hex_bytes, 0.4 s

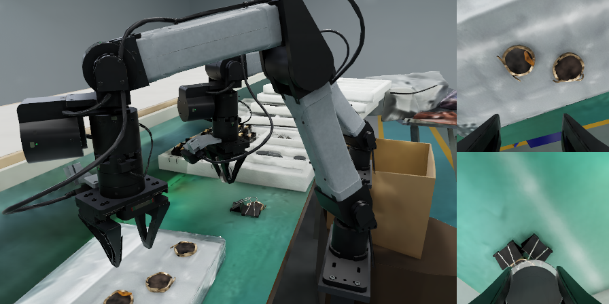R -7 312 759, 1 100 0, -56 0 83, 34. L -137 280 421, 1 100 0, 65 -1 76, 51. Camera 411, 0 32 95, 100 1 0

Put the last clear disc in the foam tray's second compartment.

5958F38248008FB828B388008008008008008007EB
